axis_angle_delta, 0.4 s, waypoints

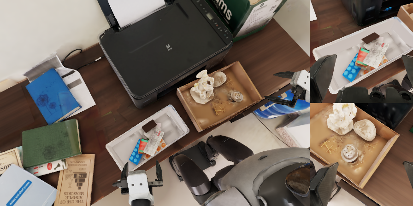R 212 -232 166, 65 39 -66, 61 -78 14, 81. L 168 275 180, 76 -32 -57, -37 -93 3, 81. Camera 165 225 763, 26 -11 -96, -42 -91 -1

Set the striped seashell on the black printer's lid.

right position: 2.0 7.1 -3.4; rotation: 0.62 -0.18 0.77 6.2
